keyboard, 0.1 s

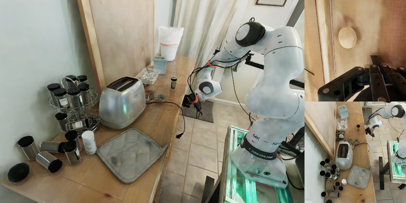R 241 660 991, -74 63 22, -60 -78 20, 1. Camera 795, 3 54 84, 100 -5 0

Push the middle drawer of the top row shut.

> x1
